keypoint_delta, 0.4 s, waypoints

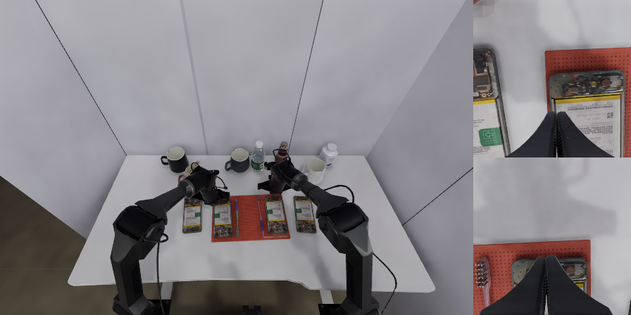R 140 807 513, -1 98 22, 100 1 -1, 0. L -109 803 461, 3 99 15, 100 -3 -1, 0. Camera 853, -1 75 66, 100 2 0

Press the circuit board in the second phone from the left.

R500500501499499499499500499 L525496522499499507499499508
